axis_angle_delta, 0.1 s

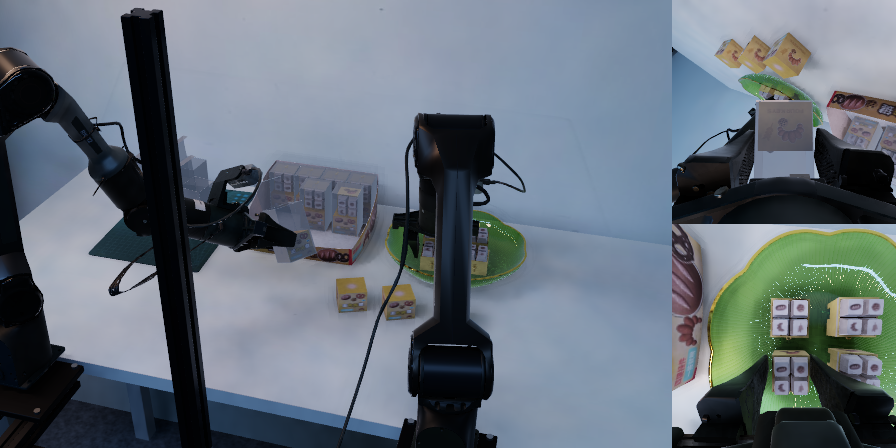R 458 -210 28, 29 3 -96, 9 -100 0, 50. L 269 7 132, 52 -73 -44, 55 68 -48, 47. Camera -732 -358 803, 82 23 -52, 26 -96 0

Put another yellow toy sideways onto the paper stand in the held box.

right position: 0.6 0.0 0.3; rotation: -0.06 -1.00 0.00 1.6; gripper: 3.5
left position: 0.0 0.0 0.0; gripper: 3.7
